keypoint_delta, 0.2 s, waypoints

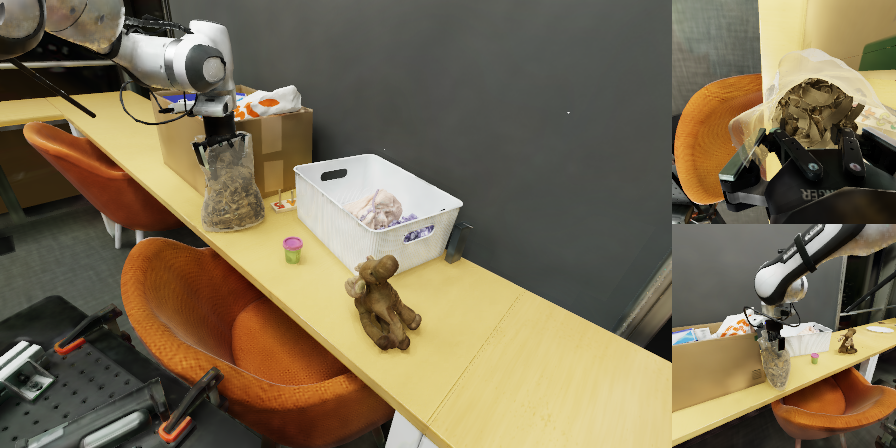R -268 384 830, 0 100 0, 68 -1 73, 61. Camera 537, 4 53 85, 100 -7 0

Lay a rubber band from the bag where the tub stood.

R502505506501502507501498507
